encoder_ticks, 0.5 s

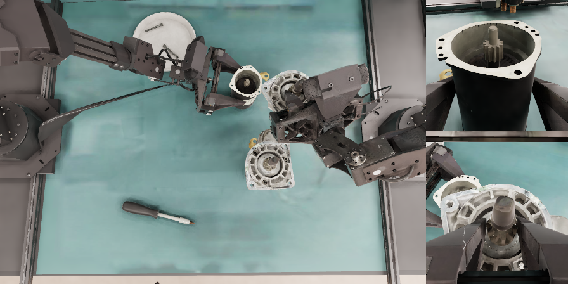R joints 22 -9 31 -53 80 109, 47 -151 223, 76 24 -61, 31 -95 1, 24. L joints 23 33 27 40 -57 -18, 108 -69 77, -16 -98 -14, -99 17 0, 62. Camera -164 13 799, 19 -2 -98, 1 -100 2
2298,1943,2399,1447,2955,3291,24,2308,2419,2355,2498,1402,1842,62

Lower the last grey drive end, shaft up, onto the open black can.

2298,1943,2399,1447,2955,3291,0,2305,2418,2354,2503,1405,1835,20
